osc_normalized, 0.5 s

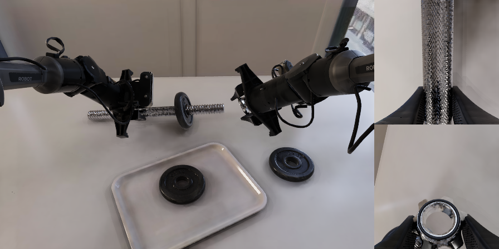R 530 -140 71, 63 34 -70, -54 -46 -71, 46. L 563 109 34, 51 -34 -79, -83 3 -55, 25. Camera -2 -16 460, 77 1 -64, 0 -100 -2

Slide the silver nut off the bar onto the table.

[-0.051, -0.139, -0.021, -0.472, -0.156, 0.240, 0.39, 0.000, 0.000, 0.000, 0.000, 0.000, 0.000, 1.00]
